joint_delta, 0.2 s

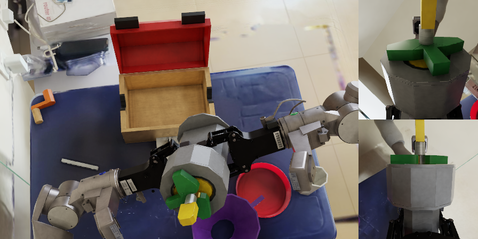R joints 87 63 -113 -96 31 -52 32, 350 -71 252, -11 96 -26, 69 26 68, 54. L joints -5 21 24 -92 -5 -48 -48, 348 -37 247, 8 -96 27, -68 -25 -69, 67. Camera 153 12 988, 36 -5 -93, -14 -99 0

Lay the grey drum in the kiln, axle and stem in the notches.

R499501501500502497496484 L506520496505478490493503
